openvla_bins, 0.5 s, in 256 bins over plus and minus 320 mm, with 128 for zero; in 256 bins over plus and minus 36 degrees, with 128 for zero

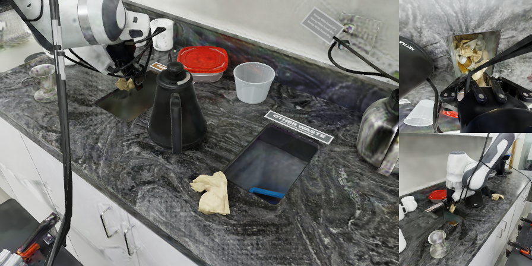R -185 -143 946, 12 60 79, -72 -50 49, 37. Camera 560, 0 -75 -66

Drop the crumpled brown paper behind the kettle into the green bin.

128 128 128 128 128 127 255
